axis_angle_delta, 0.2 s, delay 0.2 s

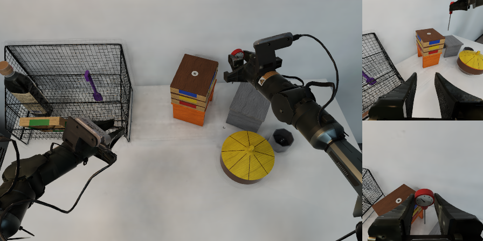R 488 -160 308, 90 27 -34, 29 -96 0, 35. L 329 162 246, 68 -61 -41, -67 -74 -1, 30. Camera 25 15 792, 50 -3 -87, -5 -100 0

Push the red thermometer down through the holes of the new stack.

right position: 2.0 9.2 3.6; rotation: 0.35 -0.83 0.42 17.6; gripper: 0.0
left position: 0.0 0.0 0.0; gripper: 3.0
